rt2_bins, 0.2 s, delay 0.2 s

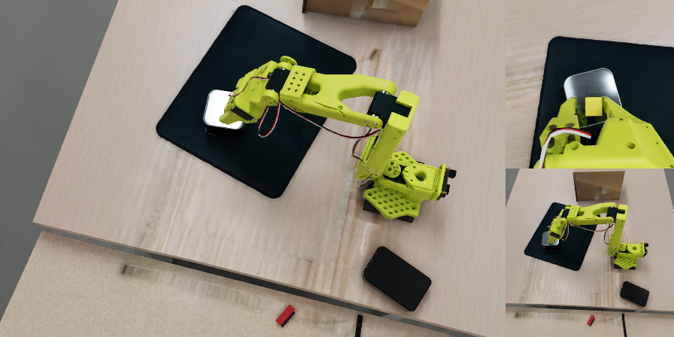R 262 -32 62, 48 -7 -87, -15 -99 0, 27. Camera 130 296 825, 9 -30 -95, -96 -27 0

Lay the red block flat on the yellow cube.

0 123 139 141 128 130 129 186
